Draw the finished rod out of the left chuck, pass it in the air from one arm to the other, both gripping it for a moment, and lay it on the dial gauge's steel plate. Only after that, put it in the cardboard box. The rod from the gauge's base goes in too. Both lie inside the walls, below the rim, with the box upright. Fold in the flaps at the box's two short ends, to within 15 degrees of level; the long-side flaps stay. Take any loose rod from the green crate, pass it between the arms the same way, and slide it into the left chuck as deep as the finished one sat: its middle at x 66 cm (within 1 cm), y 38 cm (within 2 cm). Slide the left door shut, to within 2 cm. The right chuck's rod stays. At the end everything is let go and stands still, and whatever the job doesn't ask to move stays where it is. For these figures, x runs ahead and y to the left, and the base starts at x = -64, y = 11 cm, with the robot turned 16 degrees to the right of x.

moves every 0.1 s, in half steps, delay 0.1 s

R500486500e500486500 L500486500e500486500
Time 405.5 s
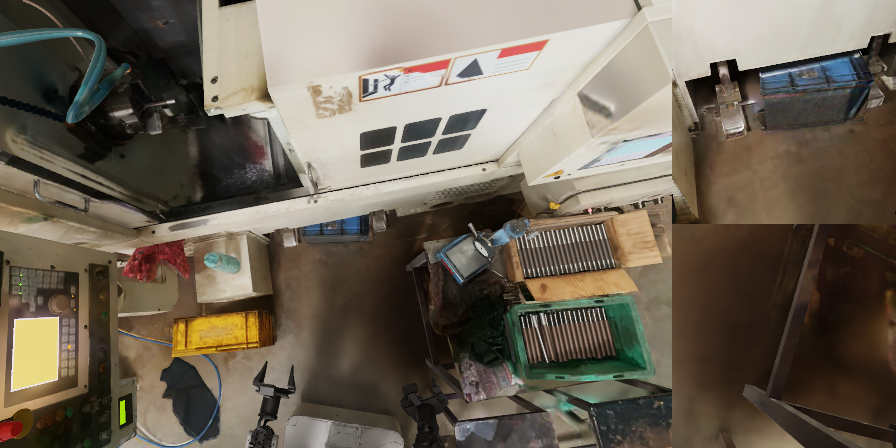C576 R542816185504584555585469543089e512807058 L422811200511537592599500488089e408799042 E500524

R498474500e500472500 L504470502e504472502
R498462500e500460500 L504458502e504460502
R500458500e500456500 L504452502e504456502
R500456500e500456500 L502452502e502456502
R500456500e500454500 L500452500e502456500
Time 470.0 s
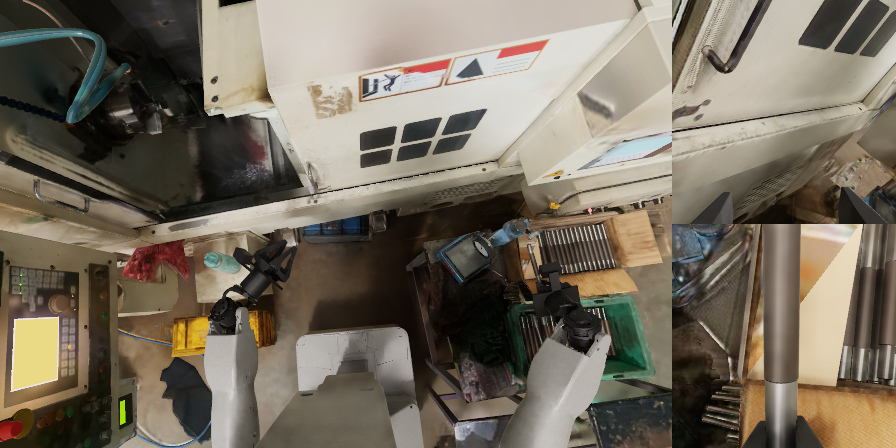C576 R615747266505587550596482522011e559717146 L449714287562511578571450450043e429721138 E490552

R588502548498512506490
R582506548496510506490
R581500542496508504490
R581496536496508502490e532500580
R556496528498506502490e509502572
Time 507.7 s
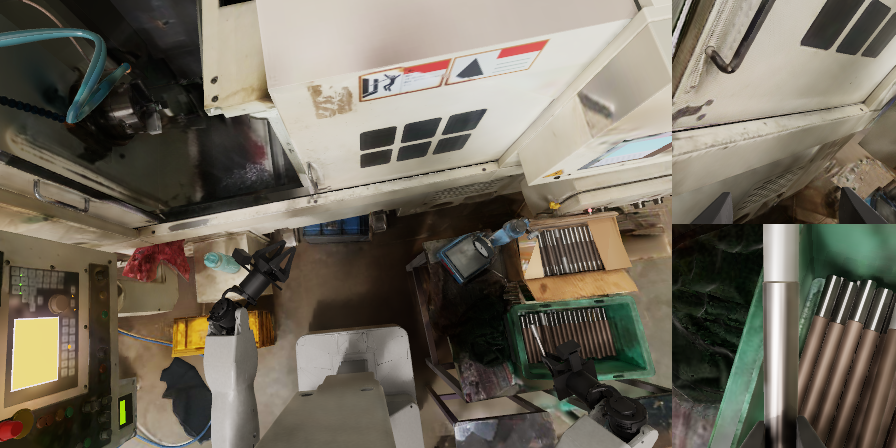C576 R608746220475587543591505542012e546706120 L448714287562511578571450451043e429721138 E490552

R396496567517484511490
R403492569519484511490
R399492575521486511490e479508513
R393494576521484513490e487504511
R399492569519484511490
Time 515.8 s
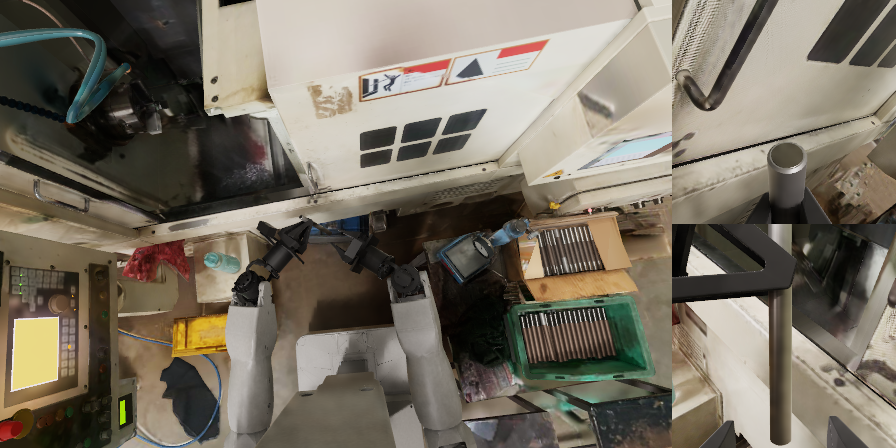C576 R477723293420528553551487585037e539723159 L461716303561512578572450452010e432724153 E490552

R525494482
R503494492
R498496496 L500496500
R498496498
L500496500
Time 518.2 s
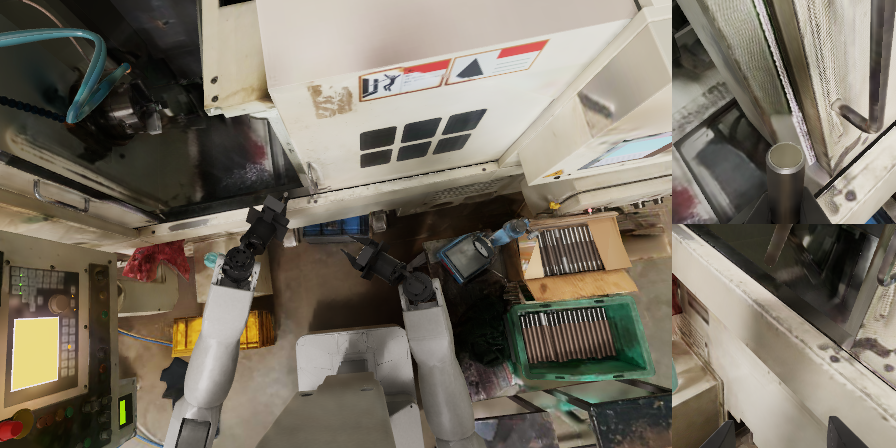C576 R483722290420530553551487585037e544722155 L444709318532546583583528452010e397719175 E490552

L423470571510494561490
L413476582510494559490e433450581
L408474590512496557490e445450580
L406480599511496549490
L410484598509496543490
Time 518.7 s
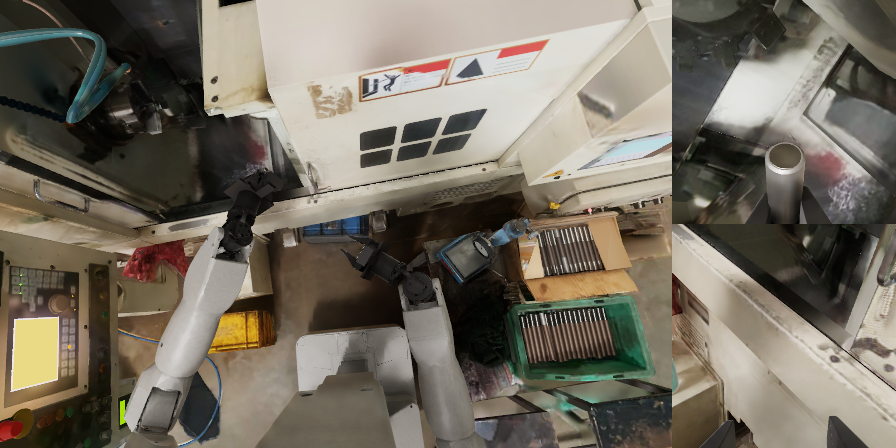C576 R483722290420530553551487585037e544722155 L426706335505549587558569458010e380709193 E490552

L409490600506496536490
L411490602506496530490e500472562
L415496600506496524490e514478559
L419500600507496522490
L429502599505500522490
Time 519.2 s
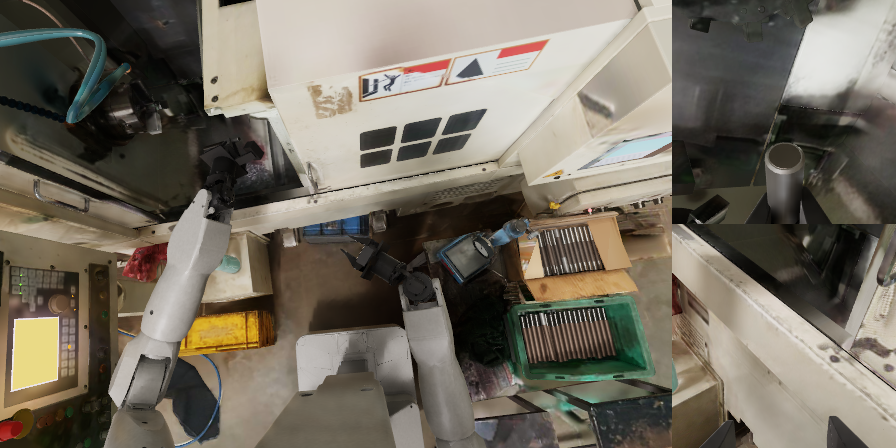C576 R483722290420530553551487585037e544722155 L405708359489545589537585462010e376701209 E490552

L425498599505498522490
L419492602505496522490
L417490602507496522490
L426488595507498520490e533464572
L436492585505498518490
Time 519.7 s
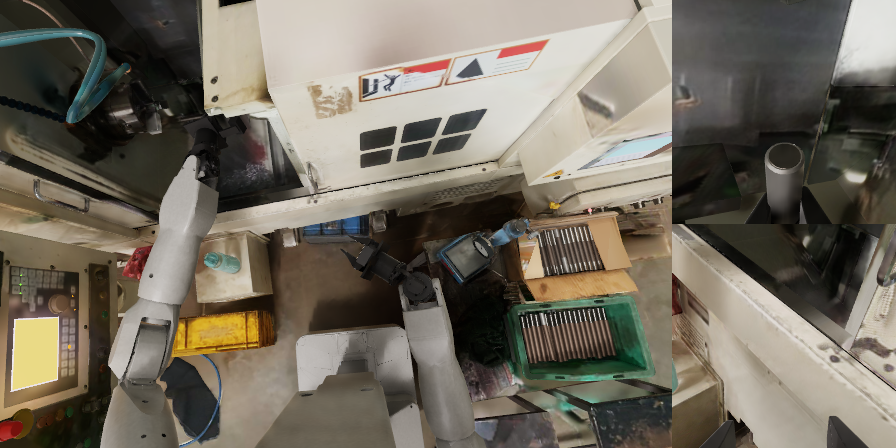C576 R483722290420530553551487585037e544722155 L386712381481539590520591464010e379693225 E490552

L458496563503498512490
L469490548503498510490
L488484527504500506490
L497484512
L500490504
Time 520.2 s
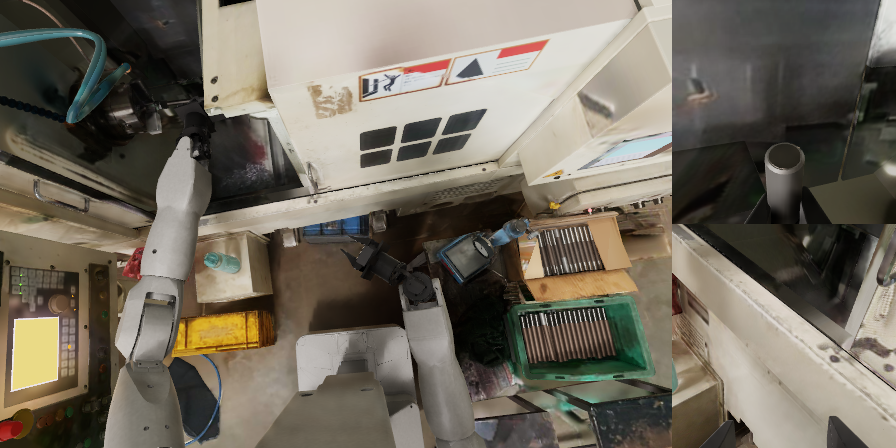C576 R483722290420530553551487585037e544722155 L377713393477537590513593466010e384688235 E490552

L498490504
L498490504
L498492504
L500492502
L500492502
L498496500
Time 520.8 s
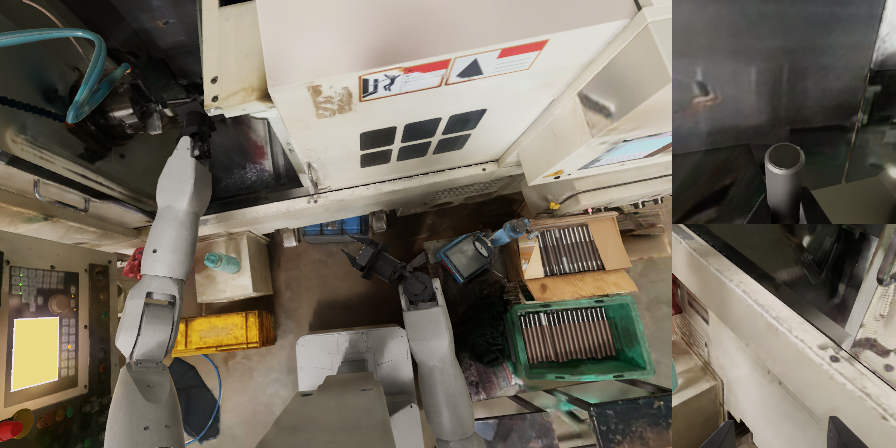C576 R483722290420530553551487585037e544722155 L378712393477536591513593466010e385688235 E490552

L498496500
L498496500
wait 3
L492496499
L486496497
L476496496
L470498496
L464498494
L468500494
L478498496
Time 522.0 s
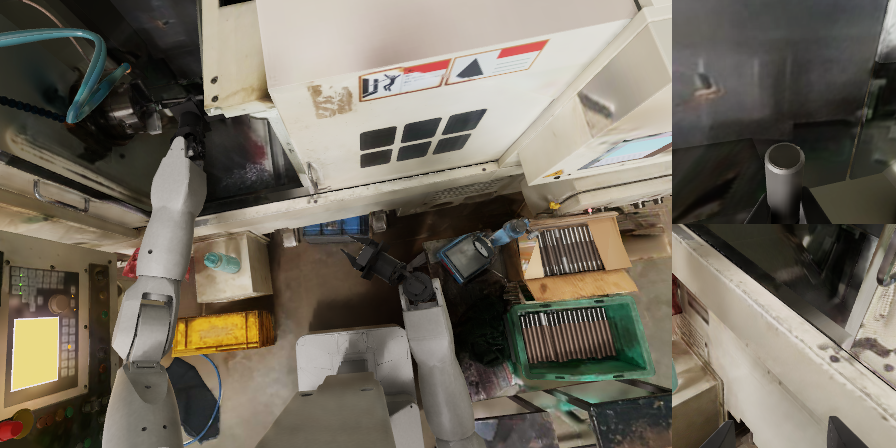C576 R483722290420530553551487585037e544722155 L374712393478536591512593466010e383688235 E490552

L486498495
L492498497
L496500498
hold
hold
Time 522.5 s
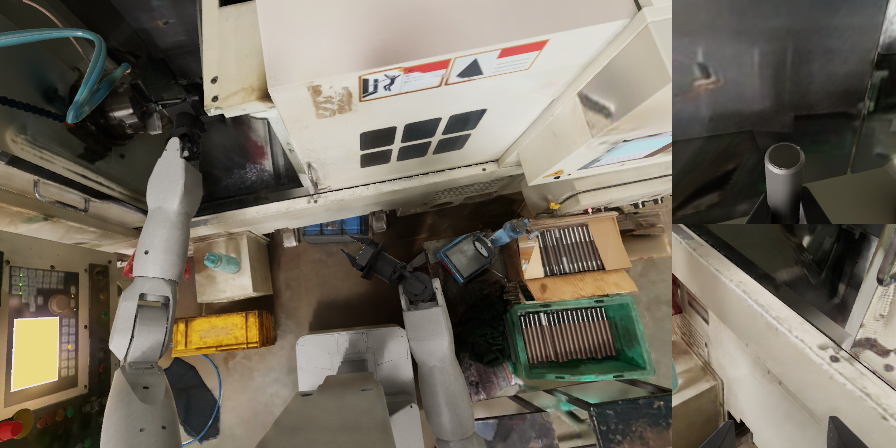C576 R483722290420530553551487585037e544722155 L371712392477536591512593466010e382687234 E490552

L496498496
L494498494
L489496491
L487494487500502498490
L485496487
L481502487
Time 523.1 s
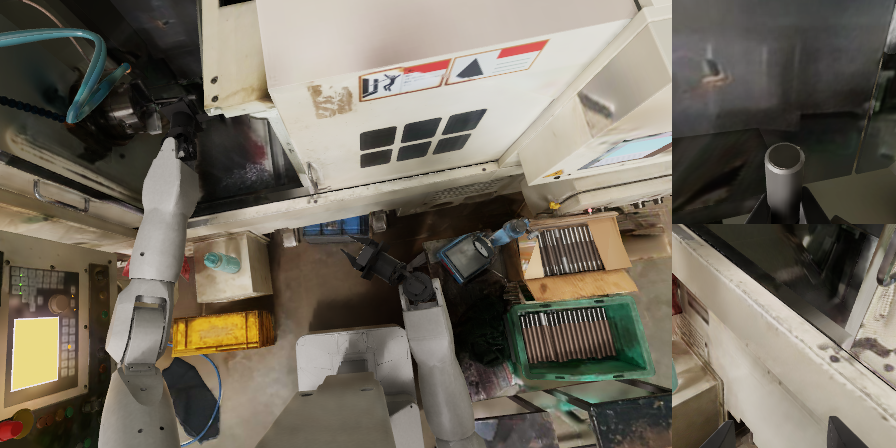C576 R483722290420530553551487585037e544722155 L370709392478535591513594467010e380687233 E490552

L485502489
L481500491
L481498489
L483498489
L485496489
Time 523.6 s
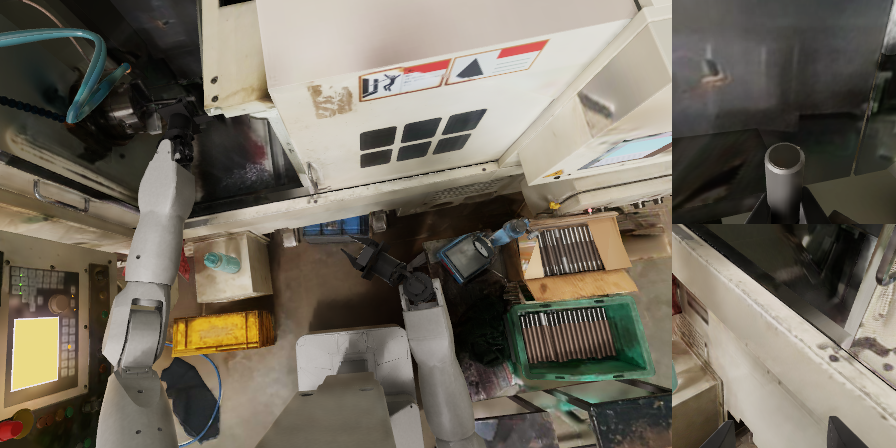C576 R483722290420530553551487585037e544722155 L369709391481535592513594467010e379687232 E490552

L485496489
L487494489
L487496489
L487498493498496502491
L486502495498494504490
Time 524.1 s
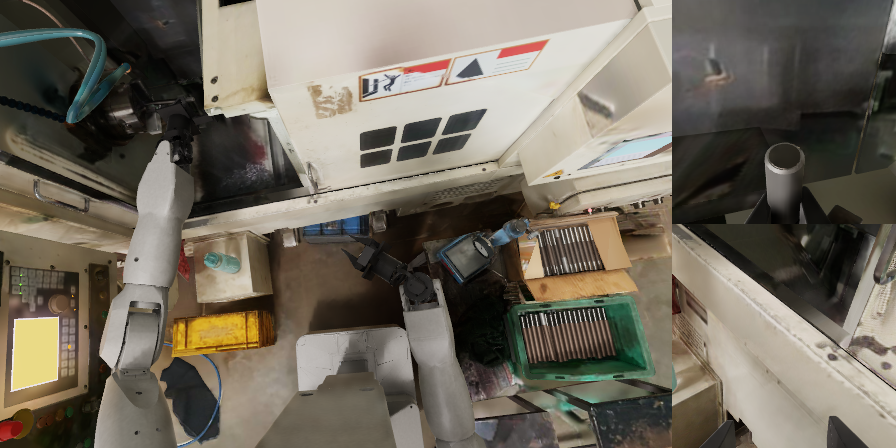C576 R483722290421530553552487585037e544722155 L369708389481535592512594467010e378687231 E490552

L482506499496490506490
L482508503497488508491
L485506509499486508490
L491502511498488506491
L491502511499488508491
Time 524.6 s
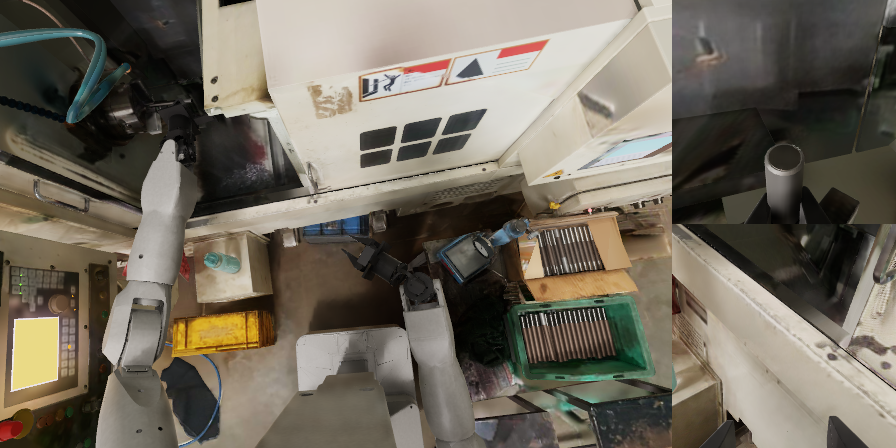C576 R483722290421530553552487585037e544722154 L366710390472535589510594466010e379687232 E490552

L493502511498490506491
L497500508500494504490
L500498506500496504490
hold
hold
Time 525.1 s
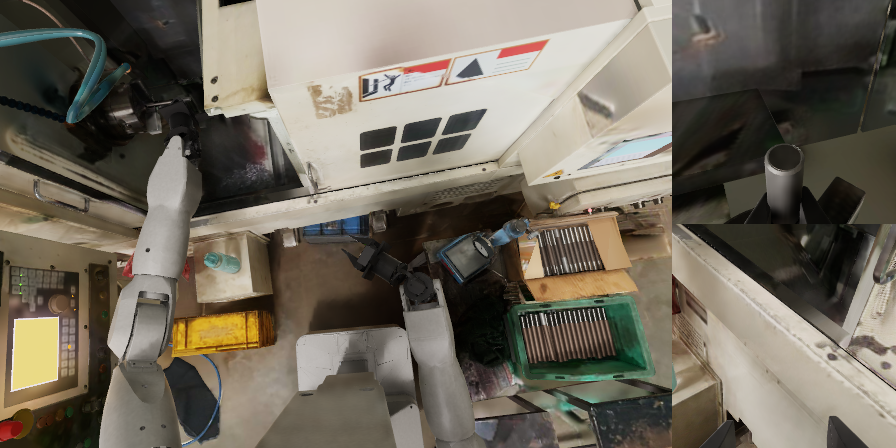C576 R483722290421530553552487585037e544722154 L364711391465534587508594466010e382686235 E490552

L502496502
L502496502
hold
L502496502
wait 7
L496498500500498500490
L492498501500496502490
L484500501498492506490
L478502502499490508490
L470500498498492504490
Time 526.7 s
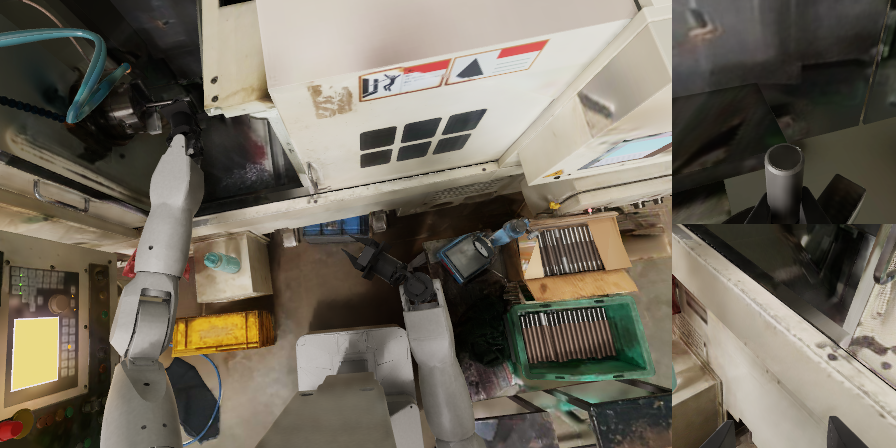C576 R483722290421530553552487585037e544722155 L363712392461534586506594466010e383686237 E490552

L466498497500494502490
L459498493
L457498491
L457498491
L455498489
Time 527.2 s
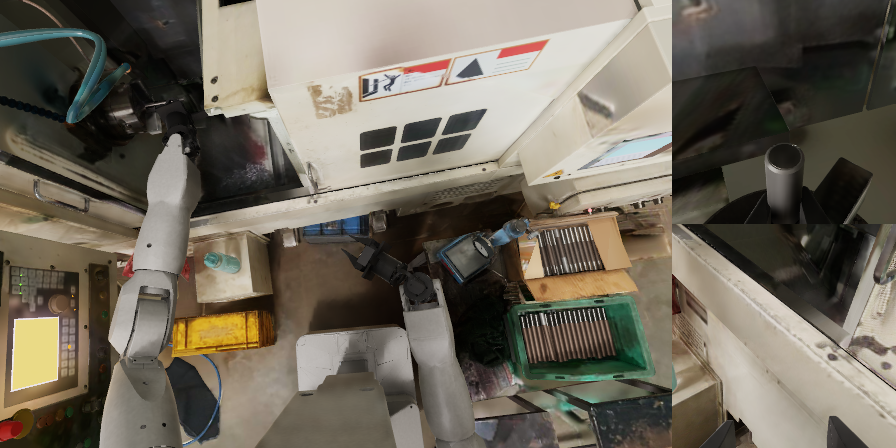C576 R483722290421530553552487585037e544722155 L358712392459534585505594465010e383685237 E490552

L465498491
L475498492
L486500495
L490500495
L492498497
